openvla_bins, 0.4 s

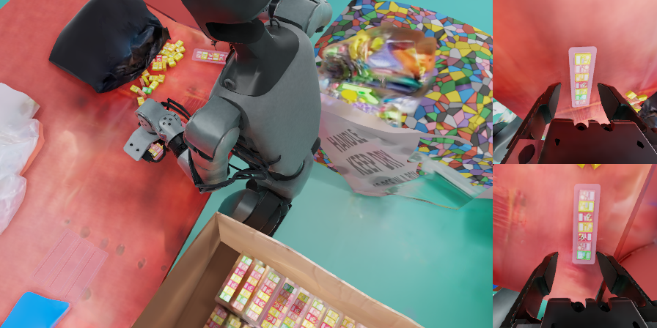R -44 -308 1252, -35 39 85, 15 -88 46, 58. L -220 -60 1136, -8 30 95, -76 -63 14, 56. Camera 1047, 0 -42 -91

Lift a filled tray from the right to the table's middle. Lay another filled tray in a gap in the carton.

128 128 128 127 129 127 179 128 128 128 128 128 129 176
